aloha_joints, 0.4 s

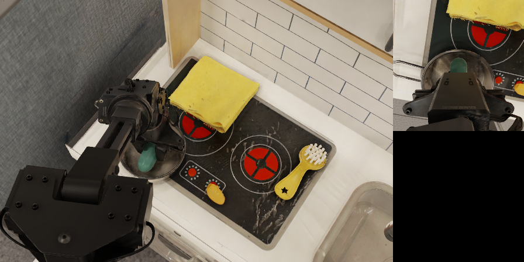R joints 31 17 28 0 46 15, 254 151 25, -2 -2 -100, 27 -96 1, 23. Camera 59 -80 765, 31 24 -92, 61 -79 0
[0.536, 0.294, 0.481, -0.005, 0.810, 0.263, 0.41]

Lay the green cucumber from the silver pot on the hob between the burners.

[0.536, 0.186, 0.452, -0.005, 0.911, 0.255, 0.19]
